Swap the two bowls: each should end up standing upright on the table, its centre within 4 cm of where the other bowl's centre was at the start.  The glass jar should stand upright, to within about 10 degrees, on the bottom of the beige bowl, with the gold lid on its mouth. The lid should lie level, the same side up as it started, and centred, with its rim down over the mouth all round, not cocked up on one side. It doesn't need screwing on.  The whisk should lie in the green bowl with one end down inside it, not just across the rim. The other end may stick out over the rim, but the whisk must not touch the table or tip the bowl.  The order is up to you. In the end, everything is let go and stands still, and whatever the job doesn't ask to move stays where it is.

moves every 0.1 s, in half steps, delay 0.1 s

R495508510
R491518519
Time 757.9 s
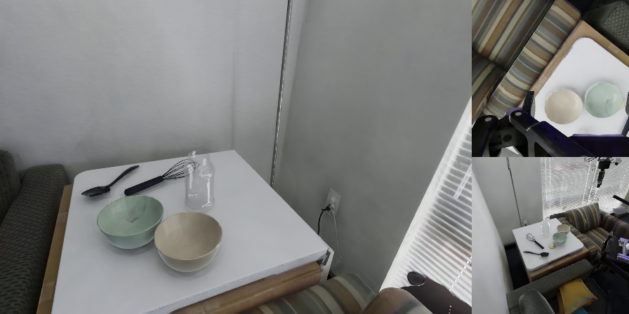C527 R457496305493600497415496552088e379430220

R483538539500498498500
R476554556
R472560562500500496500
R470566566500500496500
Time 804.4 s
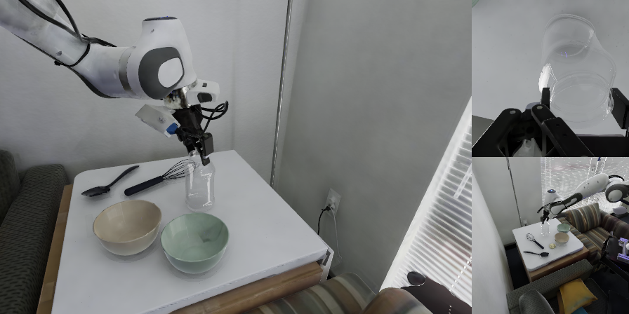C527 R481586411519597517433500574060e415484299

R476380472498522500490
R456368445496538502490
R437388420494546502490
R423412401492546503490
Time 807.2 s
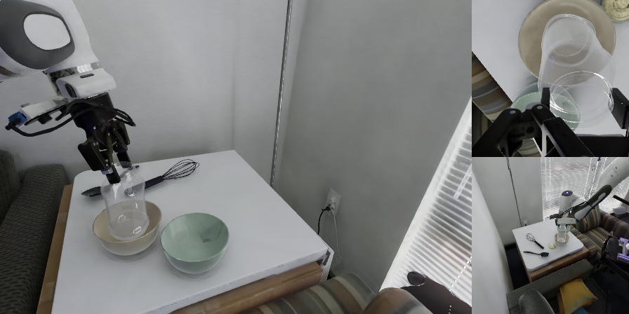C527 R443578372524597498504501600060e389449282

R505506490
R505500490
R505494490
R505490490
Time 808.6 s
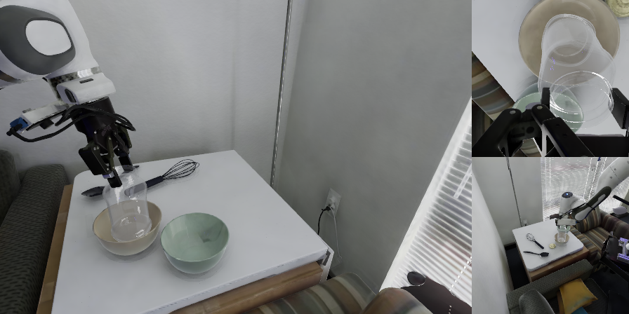C527 R444579371526597497506501600060e389449283

R500498496
hold
hold
hold
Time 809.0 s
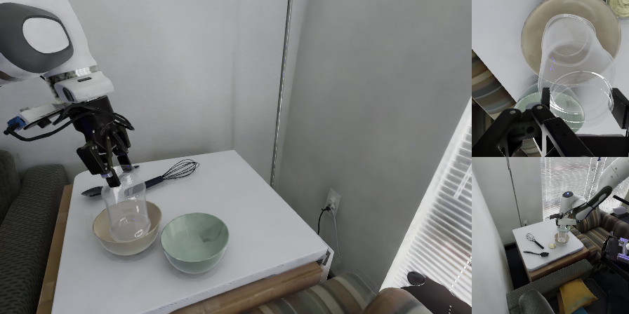C527 R444578370525597497506501600060e389449282

hold
R500506502
R498514502502498502490
R498520502
R498524502
R500526502
R500528504
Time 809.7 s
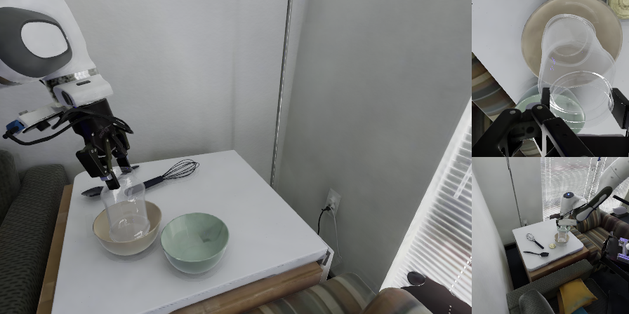C527 R444580370525597499506500600060e389449282

R500530506
R503530508
R503524510
R503520510
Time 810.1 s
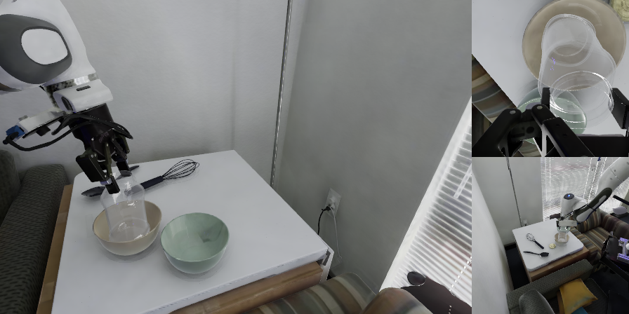C527 R443582369525597499505500600060e389449283

R503516510
R503514510
R501512510
R501514510
R503512510
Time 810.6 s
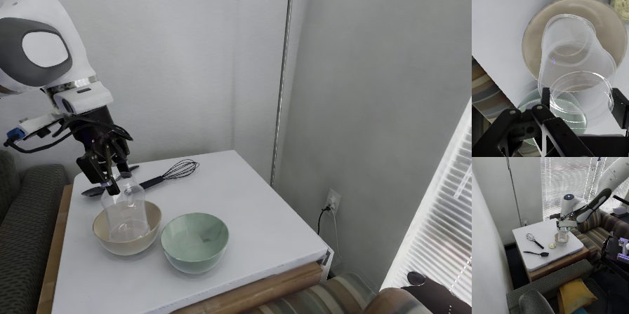C527 R444583369525597499505500600060e389450283

R501510510
R501510510
R501510510
R501510510
R501510510
R501510510
R503508510
R503506510
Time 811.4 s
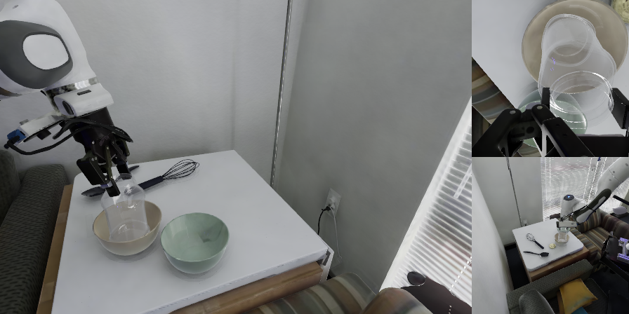C527 R443584370525597498505500600060e389450284

R503502508
R502500506
R500500504
R500500504
